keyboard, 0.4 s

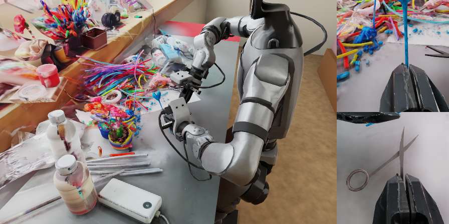R 42 469 624, -43 84 -34, -63 0 78, 3. L -7 479 570, -50 25 83, 86 0 51, 2. Camera 557, 0 63 78, 100 0 0

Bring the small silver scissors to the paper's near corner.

R> a11 r8 s1 x3 L> x2
